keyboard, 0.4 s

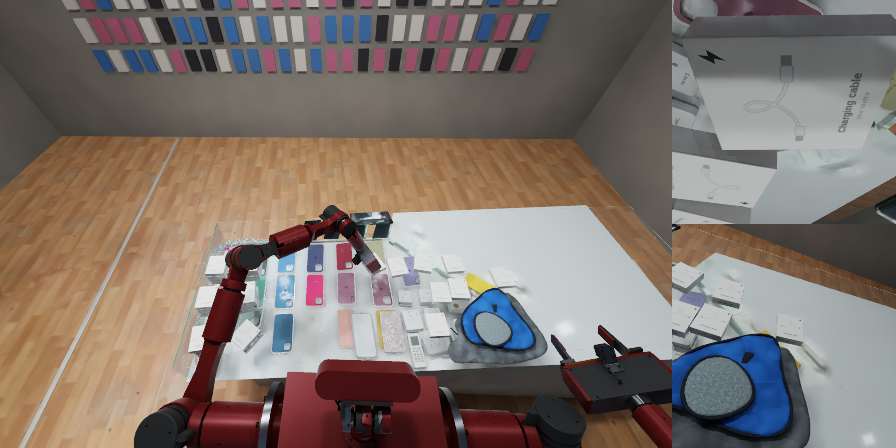R 537 678 229, 3 41 91, 95 -30 10, 92. L 116 969 626, 33 93 17, -47 1 88, 92. Camera 1017, -1 76 65, 100 2 0

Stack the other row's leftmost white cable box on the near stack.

R> x1 L> d7 s1
